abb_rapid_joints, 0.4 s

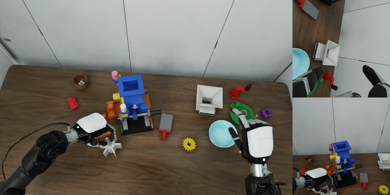R joints 4 -63 12 -28 -23 13 -31, 404 -315 250, 74 38 -55, 54 15 83, 70, tips -13 111 183, -9 201 178, -16 123 108, -30 128 112, -51 130 118. L joints -23 39 -20 -31 24 14 -52, 341 111 101, -36 -36 -86, 62 -78 7, 12, tips 43 145 166, 42 175 161, 39 129 100, 54 131 101, 76 130 103. Camera 102 -56 1005, 44 4 -90, 8 -100 0
T_ROB_R: MoveAbsJ [4.0,-62.8,12.4,-27.8,-22.8,13.5,-30.6], vmax, fine, tool0;
T_ROB_R: g_MoveTo 69.6;
T_ROB_R: Set_thumb [-13.1,111.3,183.1];
T_ROB_R: Set_index [-8.7,200.6,177.9];
T_ROB_R: Set_middle [-16.2,122.8,108.5];
T_ROB_R: Set_ring [-29.8,128.3,112.1];
T_ROB_R: Set_little [-51.0,129.9,118.1];
T_ROB_L: MoveAbsJ [-22.6,39.4,-20.4,-30.6,23.6,14.0,-51.6], vmax, fine, tool0;
T_ROB_L: g_MoveTo 11.9;
T_ROB_L: Set_thumb [43.3,145.3,165.6];
T_ROB_L: Set_index [42.0,174.6,161.4];
T_ROB_L: Set_middle [39.4,128.6,100.3];
T_ROB_L: Set_ring [54.3,130.8,101.3];
T_ROB_L: Set_little [76.0,130.2,103.0];

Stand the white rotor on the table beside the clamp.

T_ROB_R: g_MoveTo 75.8;
T_ROB_R: Set_thumb [-12.8,112.0,183.1];
T_ROB_R: Set_index [-8.7,200.2,178.0];
T_ROB_R: Set_middle [-16.2,122.9,108.4];
T_ROB_L: MoveAbsJ [-22.4,39.3,-20.2,-30.4,23.5,13.3,-51.6], vmax, fine, tool0;
T_ROB_L: g_MoveTo 36.1;
T_ROB_L: Set_thumb [46.2,138.2,167.6];
T_ROB_L: Set_index [44.1,183.7,163.6];
